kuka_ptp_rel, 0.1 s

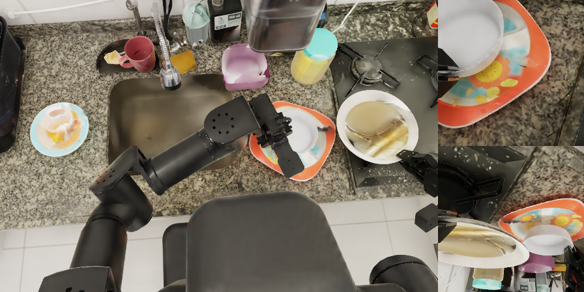R joints 43 -38 -47 -101 37 -57 33, 310 -439 129, 72 41 -56, 49 28 83, 4. L joints -43 7 -65 -87 -47 -4 -86, 396 -134 74, 9 -24 -97, -33 91 -26, 5. Camera 96 39 957, 31 -2 -95, -7 -100 0

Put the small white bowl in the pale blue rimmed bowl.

R: GRIP(0.0)
L: PTP_REL {A1 -0.51, A2 0.29, A3 -0.74, A4 -0.19, A5 0.41, A6 0.49, A7 0.29}
L: GRIP(0.0)
